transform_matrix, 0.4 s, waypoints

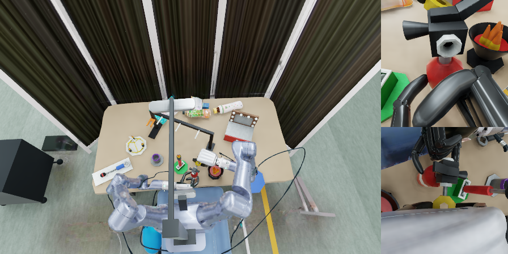R 294 -95 142, -7 48 -87, 37 83 43, 32, tips -11 91 131, -25 113 151, -27 73 96, -43 81 86, -57 79 69. L 244 -64 72, 69 -52 -50, -60 -80 0, 44, tips 22 82 128, 44 117 146, 37 72 85, 53 78 76, 67 77 62. Camera -114 -38 1331, 48 -2 -88, -6 -100 -1
right matrix: -0.927 0.369 -0.074 0.294 0.290 0.826 0.483 -0.095 0.240 0.426 -0.872 0.142; gripper: 0.032; thumb: -0.011 0.091 0.131; index: -0.025 0.113 0.151; middle: -0.027 0.073 0.096; ring: -0.043 0.081 0.086; little: -0.057 0.079 0.069
left matrix: 0.398 -0.602 0.692 0.244 -0.299 -0.798 -0.523 -0.064 0.867 0.001 -0.498 0.072; gripper: 0.044; thumb: 0.022 0.082 0.128; index: 0.044 0.117 0.146; middle: 0.037 0.072 0.085; ring: 0.053 0.078 0.076; little: 0.067 0.077 0.062

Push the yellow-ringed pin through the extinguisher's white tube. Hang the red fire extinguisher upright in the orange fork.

right matrix: -0.926 0.368 -0.078 0.283 0.286 0.823 0.490 -0.088 0.245 0.432 -0.868 0.143; gripper: 0.000; thumb: -0.012 0.091 0.131
left matrix: 0.397 -0.603 0.692 0.244 -0.299 -0.798 -0.523 -0.064 0.867 0.001 -0.497 0.072; gripper: 0.000; thumb: 0.022 0.082 0.129
